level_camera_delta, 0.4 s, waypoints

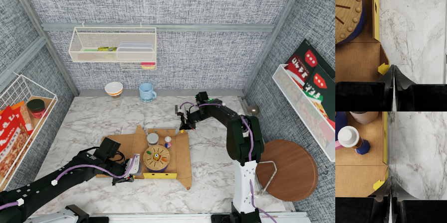R 82 736 511, -79 62 0, 0 0 100, 0. L -145 739 238, 70 72 -3, 0 -4 -100, 0. Camera 806, 1 76 65, 100 -1 0

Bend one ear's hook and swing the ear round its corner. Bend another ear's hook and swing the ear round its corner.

R500500500500500500500 L501499510505499501500
